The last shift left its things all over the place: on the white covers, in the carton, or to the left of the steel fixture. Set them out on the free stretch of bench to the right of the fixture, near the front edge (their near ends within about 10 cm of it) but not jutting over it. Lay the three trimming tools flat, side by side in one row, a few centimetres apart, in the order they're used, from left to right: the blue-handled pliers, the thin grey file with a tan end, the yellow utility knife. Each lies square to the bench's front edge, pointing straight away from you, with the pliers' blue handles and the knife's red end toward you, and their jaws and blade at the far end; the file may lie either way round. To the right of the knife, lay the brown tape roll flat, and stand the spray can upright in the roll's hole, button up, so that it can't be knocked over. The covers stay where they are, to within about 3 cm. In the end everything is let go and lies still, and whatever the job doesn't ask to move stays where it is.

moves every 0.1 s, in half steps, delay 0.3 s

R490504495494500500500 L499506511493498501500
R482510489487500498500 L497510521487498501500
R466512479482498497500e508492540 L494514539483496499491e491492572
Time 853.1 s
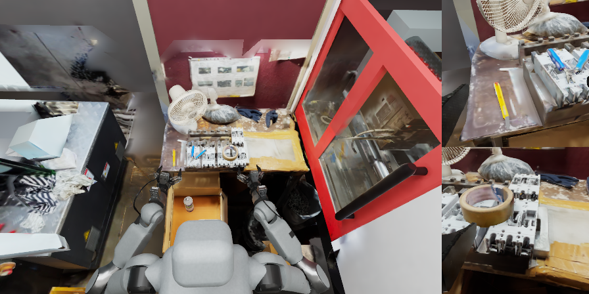C556 R540781410483528594598500518101e604791270 L437779405513527595599500486100e381794264

R458514476479498497500e522476555 L489524549479494500491e459458594
R444524463473496494500 L483546575470492502477
R432534453471494494500 L478564596463488503482
R419546440471490488500e522452592 L473562600457484503473e472402660
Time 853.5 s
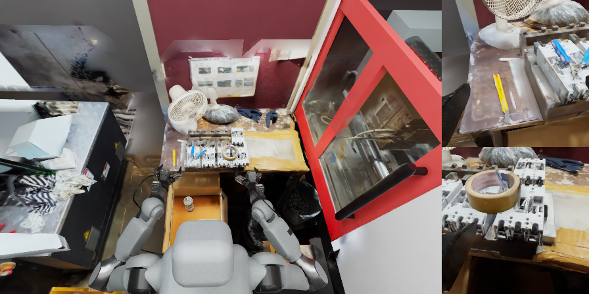C556 R536785407484541590598501517101e605789276 L436783411511540591599497489094e379791276

R411558431473488487500e502468594 L472552593456484504482e483386655
R410564427475486487491 L468546588454482505474
R410568424477486488491 L470550584451482505482
R410572424477484488483e459516559 L474554573460484506479e531392616
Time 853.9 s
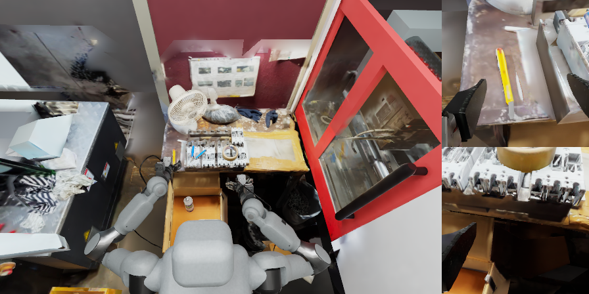C556 R522796395484561578598499521101e607784292 L433797427504566575600495500064e375775303

R412574426477482488488e458512558 L464556563470484508488
R417578429475482490482 L473554539481490506493
R417582429474482491488 L484544524490496504500e515464529
R420582432472482490482e461476584 L491524511e499462514
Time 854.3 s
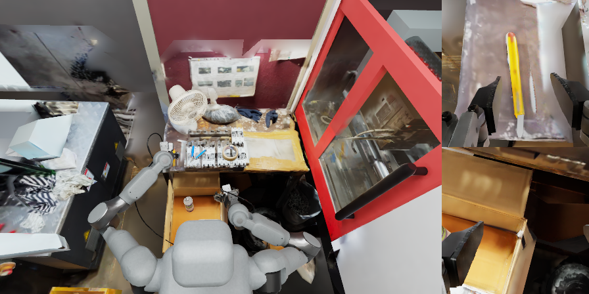C556 R505810380482574565595495532085e600786304 L430808441496585553599498511039e378757325

R423582432474482488488e464452605 L493506504
R429580440478484487482 L496498501
R427586431478486490488 Le493468504
R428586430481490490482e430506547 Le491460505
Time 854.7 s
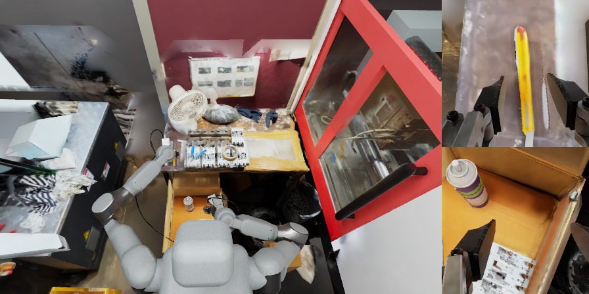C556 R488826365480586547590497544065e590787316 L428814444494587549599500513038e381750331

R433588429482492492487e428508542 L494496502
R433588429485494492487
R436592426486496493492
R437592425488498495500e426524509 Le494458505
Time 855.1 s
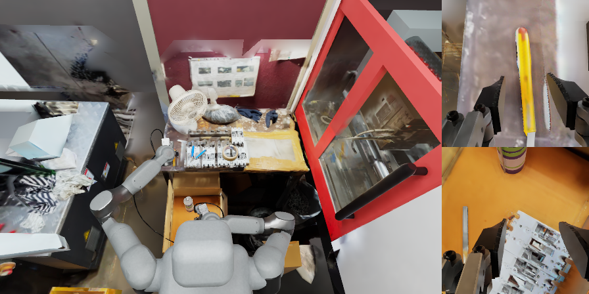C556 R473842351482593533586499551046e577786327 L428814444493587549599500513038e380746331

R444594429488500495500e430514513 Le495452507
R455582449493498495500 L492498499
R466574461496500495500
R482558473e469506501
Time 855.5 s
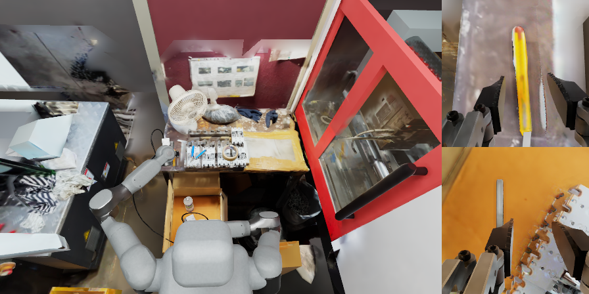C556 R459859336484596524585501552038e564791329 L428814444493587549599500513038e380744332

R488546484e481496509 Le498462504
R498524501 Le498462504
R501510502 L496498501
hold
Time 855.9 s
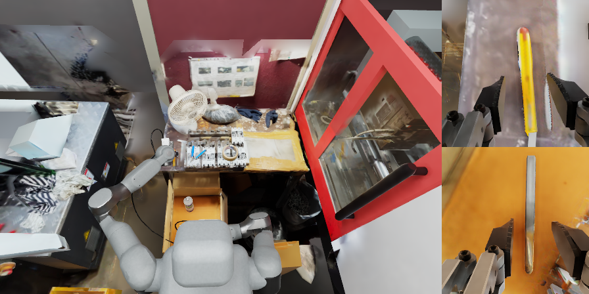C556 R454871330485596522585501552038e556793329 L429814443494587549599499513038e380741332

hold
hold
hold
hold
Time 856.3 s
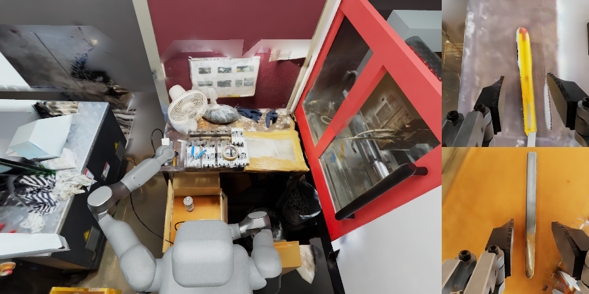C556 R454872330486596522585501553038e555793329 L428814444493587549599500513038e380738333

hold
hold
hold
R500506500498498501500 L500504500
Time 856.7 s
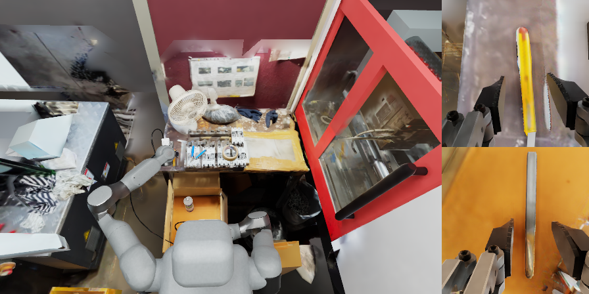C556 R454872330486596522585501552038e555793329 L428814444493587549599500513038e380737333

R500512500 L501510502
R505512503 L501512502
R505514503500498497500 L500514500500502500500e500482503
R504516502e496490511 L498514501e500478503
R503514500499498498500e498488513 L494508502
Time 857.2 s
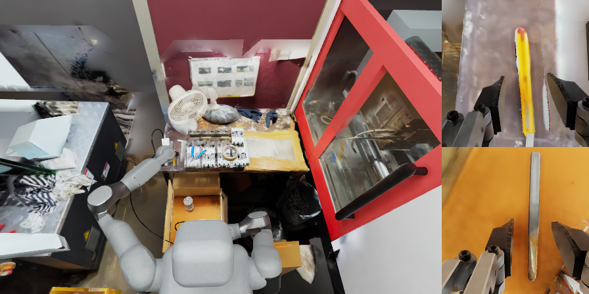C556 R454873331484596522585502553038e555793330 L428815444494587549599500513038e380736333

R501512502 L497510503500502500500
R500514503500498500500 L501512502
R501512502 L497512503e504484505
R500512500 L497514503e507480508
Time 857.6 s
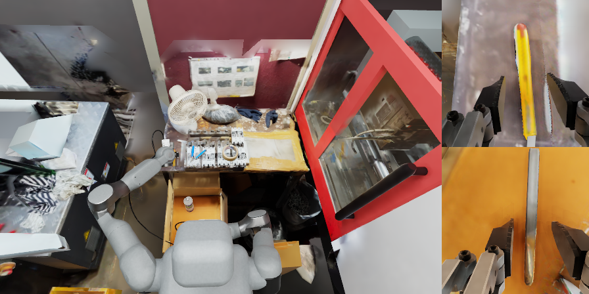C556 R454876331485597521584501554038e555792331 L429817444495587550599499511038e380734334

R500514500 L495510504
R502514499 L497508503
R500514497 L498510504
R500514497 L500512506
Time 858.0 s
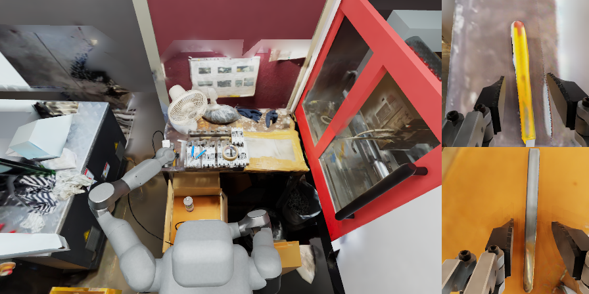C556 R454878332485596521584501555038e555792331 L429820444495587549599499511038e381733334

R500512497 L498512504e507486508
R500514497 L497508503e505480506
R500516497 L494500502
R500514497 L496498501
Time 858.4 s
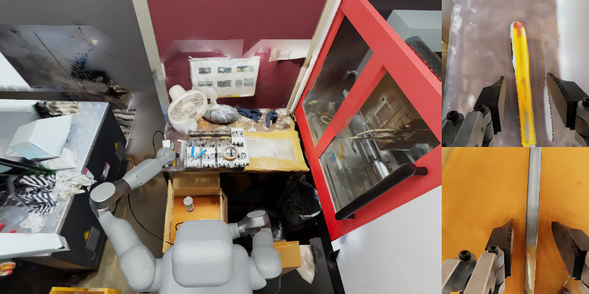C556 R454881332485597521584501555038e555792330 L429822445496587549599499511038e382732335

R502514499
R500500500
R500500500500500500500
hold
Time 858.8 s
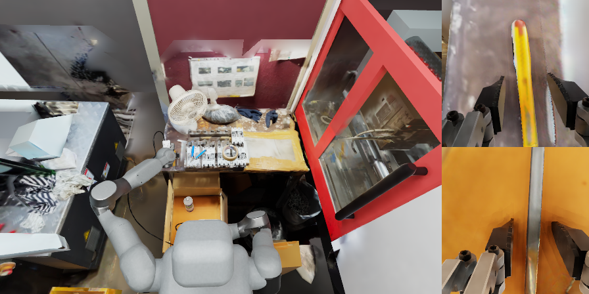C556 R453882332484596522583502555038e554792330 L428822445495587549599499511038e382731336

hold
hold
hold
L500506500
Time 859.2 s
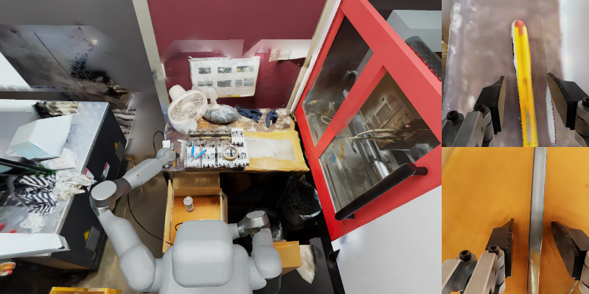C556 R453882332484596522583502555038e554792330 L428822445495587549599499511038e382731336

L500512500
L500512500
L500516500
L501516502
L500514500e508490506
L500514500e508486506
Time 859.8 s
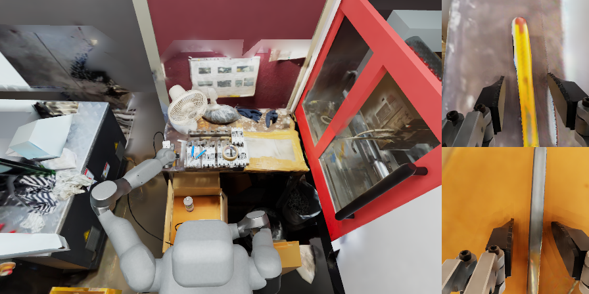C556 R453882332484596522583502555038e554792330 L428823445495587550599499511038e383731336

L500500500
L500500500500500500500
hold
hold
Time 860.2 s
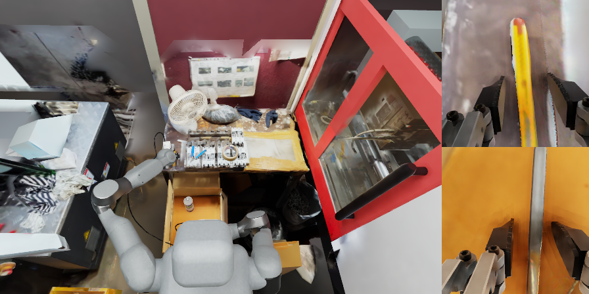C556 R453882332484596522583502555038e554792330 L429824446495586550599499511038e384730337

hold
hold
R502500499500500500462 L500502500500500500461
R502500499500500500462 L500502500500500500461
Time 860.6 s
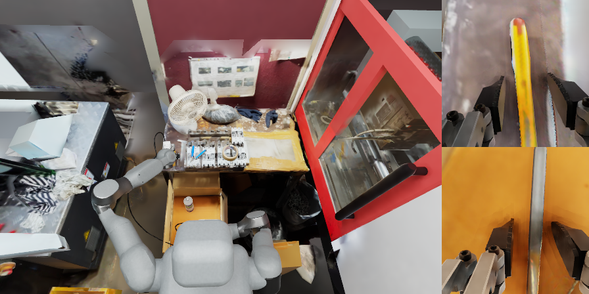C556 R453882332484596522583502555038e554793330 L429824446495586550599499511038e384729337

R503502500500500500473 L502502499500500500472
R498500501500500500492 L502500499500500500486
R498498501500500500494 L502502499500500500486
R498500501500500500494 L500500500500500500486
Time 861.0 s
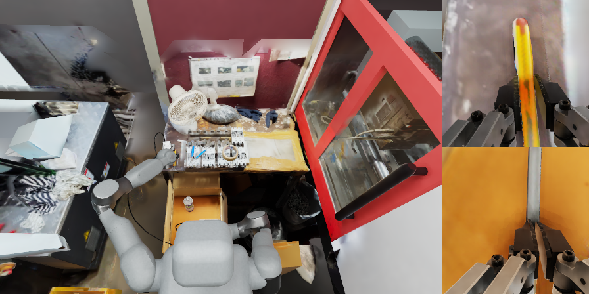C556 R453882332484596521583502555007e554793330 L429824446495586550599499511014e384729337

R498500501500500500494
R498486501 L500488500
R498474501 L500476500
R497452500 L500454500
R496440501 L501436504
R494434502 L504428507
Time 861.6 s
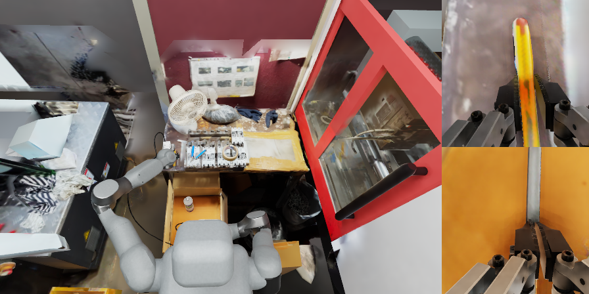C556 R454881332485596521584501555007e554792331 L429824445495587550599499511014e383728336

R493434501 L504430507
R494458500 L502454506
R494482500 L502476506e502482499
L501494502
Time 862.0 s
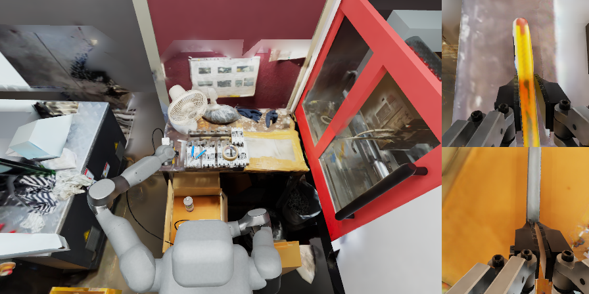C556 R454870332485597521584501555007e555790332 L429813445495587549599499511014e382724335

L500496503
L503494503
L503494503
L503494503
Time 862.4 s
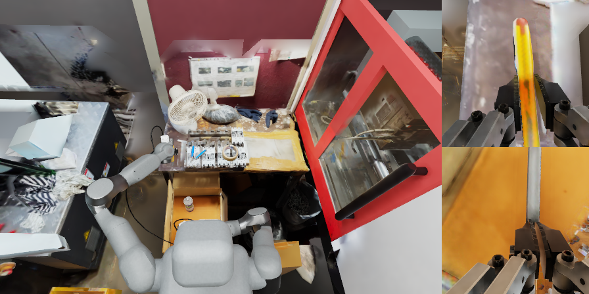C556 R453868332484596521583502555007e555789333 L428810446495587550599499512014e382722335

hold
hold
hold
hold
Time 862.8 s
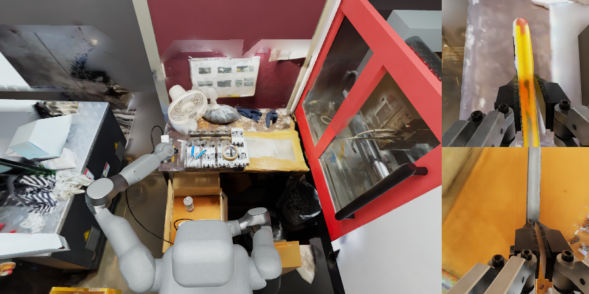C556 R453867332484596521583502555007e555789333 L429810446495586550599499511014e382722335

R505484503 L497488497
R509466508502500499494 L495478497
R525446523507502499494 L485462489503506500490
R540434534510504499494e527450537 L477454480506510500490
R562424550511504498494e546428547 L463446466508514501490
R573416563516504497494 L458444454510518499490e440464425
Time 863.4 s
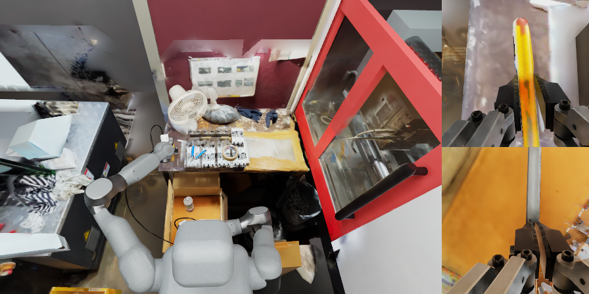C556 R456862334485596523584500555007e558786336 L428806445496586550600499510014e379720332

R582416567516506497494 L454442450510518499490e439464418
R580416565514506498494e573410526 L453444448510518502490
R584418570513506499494e579396524 L463452458508514503490
R587418573516504500494 L470460462507510502490
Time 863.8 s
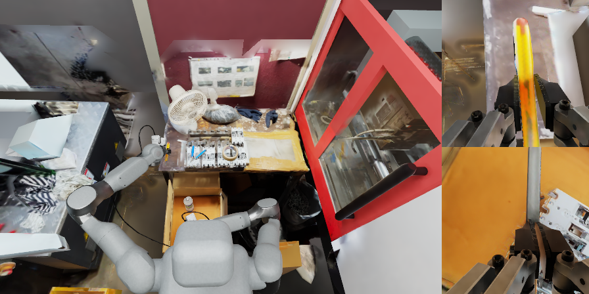C556 R471847345489594532586493551007e569773342 L420795438502583556600498498014e369716320

R587420570514506501494 L484472472506508500490
R583420565511506501494e586406481 L484480479503506500490e487478466
R584418570513508502494e587398472 L494492490e498470486
R588418574514506501494 L492496497
